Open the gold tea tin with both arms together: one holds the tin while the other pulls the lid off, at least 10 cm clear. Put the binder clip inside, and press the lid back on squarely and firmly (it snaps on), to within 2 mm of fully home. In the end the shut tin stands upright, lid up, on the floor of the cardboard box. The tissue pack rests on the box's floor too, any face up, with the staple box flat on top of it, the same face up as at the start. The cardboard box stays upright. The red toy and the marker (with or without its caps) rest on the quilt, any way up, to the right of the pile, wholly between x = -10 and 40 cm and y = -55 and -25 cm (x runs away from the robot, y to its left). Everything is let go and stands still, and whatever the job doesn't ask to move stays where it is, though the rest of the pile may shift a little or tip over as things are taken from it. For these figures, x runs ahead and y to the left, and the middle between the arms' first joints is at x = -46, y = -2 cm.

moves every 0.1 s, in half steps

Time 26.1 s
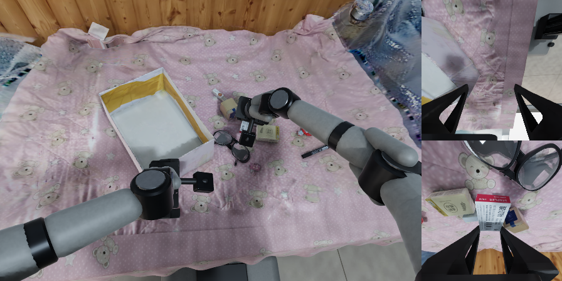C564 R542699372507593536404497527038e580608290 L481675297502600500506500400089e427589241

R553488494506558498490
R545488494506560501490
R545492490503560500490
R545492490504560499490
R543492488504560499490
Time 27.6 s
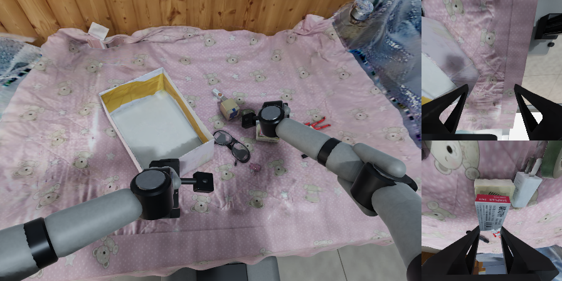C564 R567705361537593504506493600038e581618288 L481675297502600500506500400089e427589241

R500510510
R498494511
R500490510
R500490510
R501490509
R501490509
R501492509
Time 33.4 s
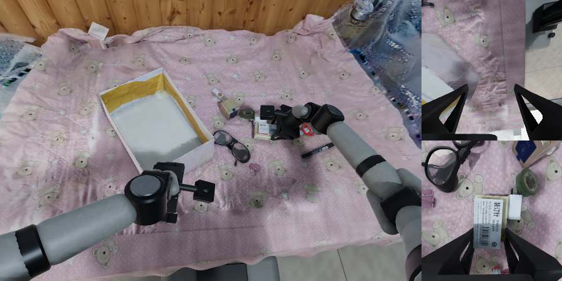C564 R561708362465594503508500600047e599627279 L481675295502600499486500401089e426586238

R497406502 L483488480502554503500e505446459
R457398499503502500490 L485488476501556502500e507448463
R425404492504506502490 L481484487505554504500
R402416484502506503490 L479484491506554505500
R396418486504506505490 L483490480501556504500
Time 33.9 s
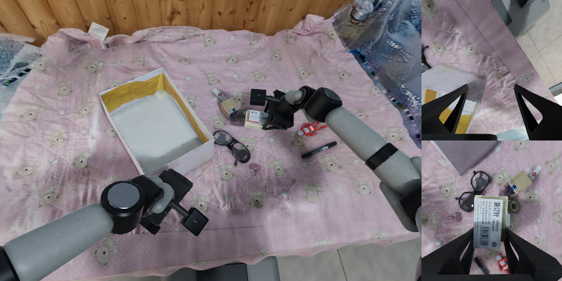C564 R547686360465594505513499599047e602620280 L480672289502600500438501422089e427577229

R393420489506506505490 L482494476500554503500
R385422487506504505490 L482492478502554503500
R377440483504504505490 L484492482502552503500e511478487
R371452482504506505490 L487492485501550502500e510480493
R363474478505506506490 L493490500504530502500
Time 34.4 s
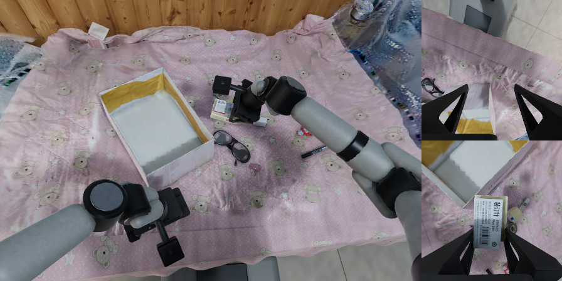C564 R519672357463592512521496598047e590619286 L477672282500600498410499457089e429573225

R359490476505504506490 L500490510506508501500
R360508478504504505490 L500496507
R366524476502506503490 L499498506
R368534474502506503490 L501498504
R367538473502504506490 L501496504
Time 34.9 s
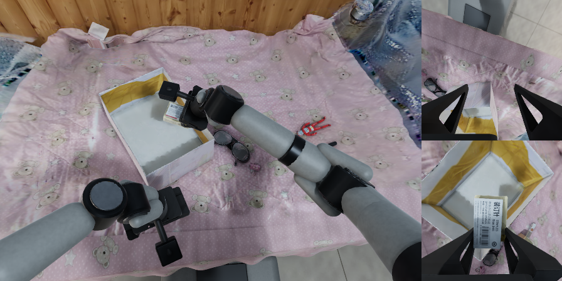C564 R486675352461590519527492596047e567626288 L476671282499600499409499459089e429573225

R395562477501504504490 L501498504
R423586482
R458604486 Le508490504
R485614489 Le508488504
R496598495
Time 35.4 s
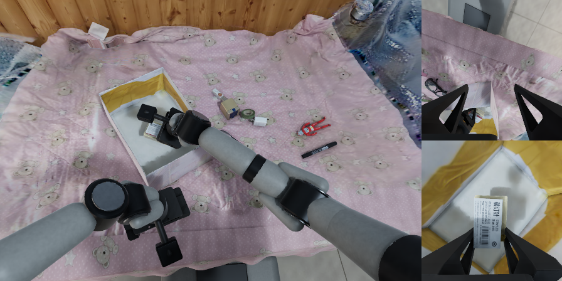C564 R474699349461590519528492596047e551633283 L477671283499600500409499459089e430571226

R499582496 L500498503
R490552497 L499502496
R488534497 L499502496
R492516499502500503518
R495506496500500503518
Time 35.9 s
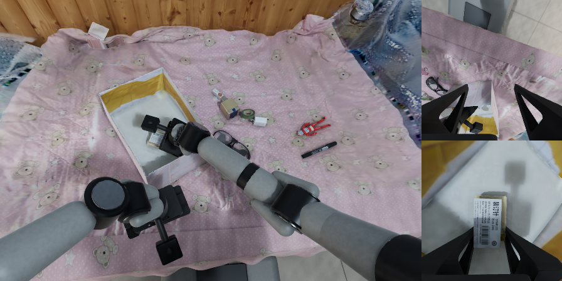C564 R473710349461590519528492596056e547635281 L477671283499600501409499459089e430571226

R499504498498500501513
hold
hold
hold
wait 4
R500480500
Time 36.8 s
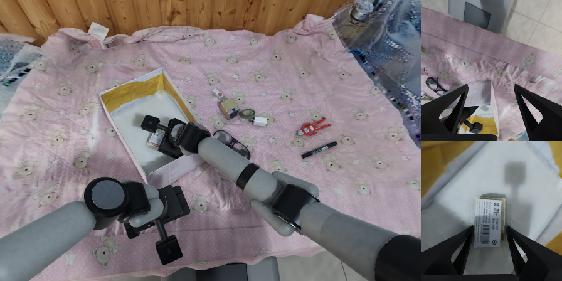C564 R473709349460590519529492595063e548635282 L477671283499600500409499459089e430571226

R500460500
R497424500
R501402502
R518384512503504500500
R532378517501508502500
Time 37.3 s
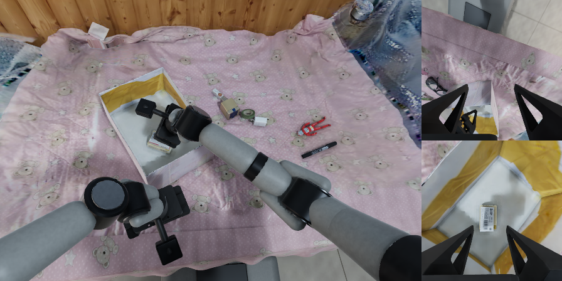C564 R473687350459589521530492595063e554633284 L477671283499600500409499459089e430571226

R572408534502520506507
R602440549503528508507
R629482559500536507500
R633508554499538508500
R629514552500538510500
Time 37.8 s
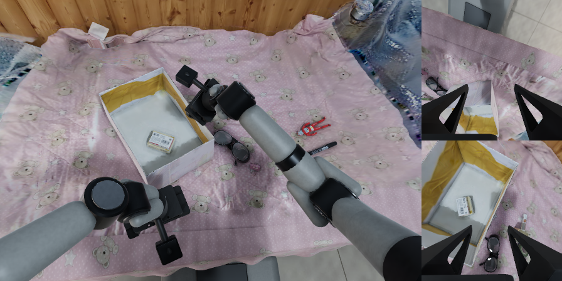C564 R498673364458584534555493583069e567636284 L477671283499600500409499459089e430571226

R624512551500536510500
R614538548500538510500
R609562545501538512500
R587584531498532511500
R570588526499528508500
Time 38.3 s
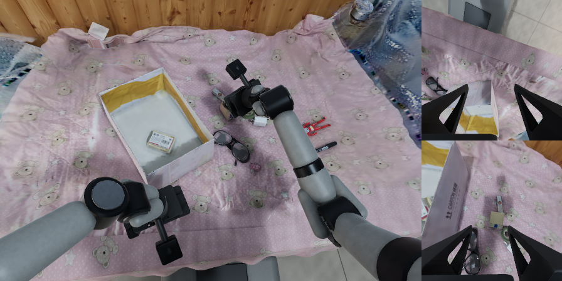C564 R526684377464580548579499561069e573646278 L477671283499600500409499459089e430571226

R539574513498516504500
R507556500500506503500
R493528497
R498512497e504500499
Re508496504
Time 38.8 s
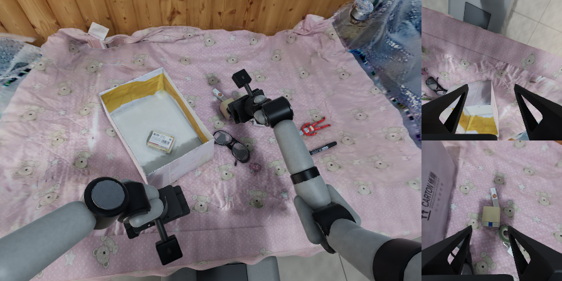C564 R528694378464579550582501557069e571649275 L477671283499600500409499459089e430571226

hold
hold
hold
hold
hold
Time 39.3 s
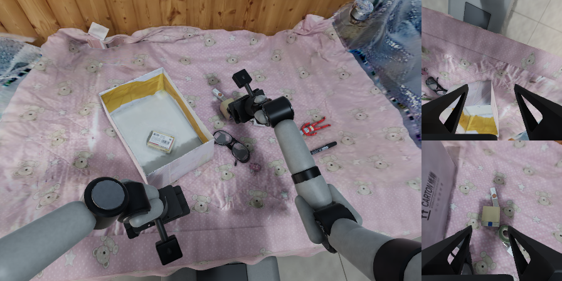C564 R529694378465579550582501557069e571649276 L477671283499600500409499459089e430571226

hold
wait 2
R491510509502502499500
R486520518502506496500
R476536528502510496500
R467536539505512496500
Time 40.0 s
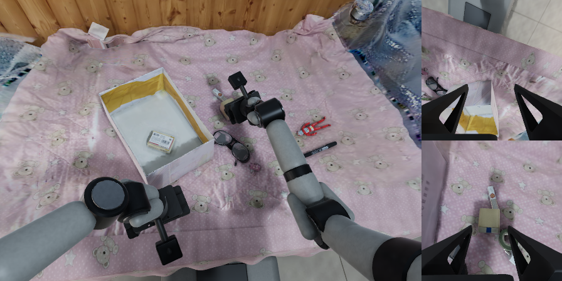C564 R527701382471580553585497553069e566646278 L477671283499600500409499459089e430571226

R471534538503508498500
R472530530
R480518527
R484512522
R483500515
